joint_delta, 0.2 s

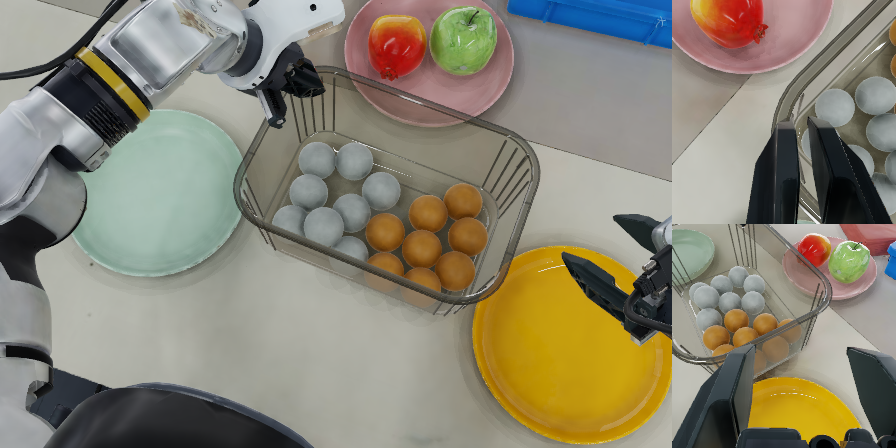R joints -27 -90 17 -5 69 22 46, 313 -175 181, 51 72 -48, 81 -58 -1, 51. L joints -83 45 -60 36 -50 52 -43, 414 97 122, 39 -46 -80, -75 -66 1, 7. Camera 68 -43 695, 35 12 -93, 33 -94 0

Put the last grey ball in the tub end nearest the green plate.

R506492495504504496499501 L500500500500500500500493
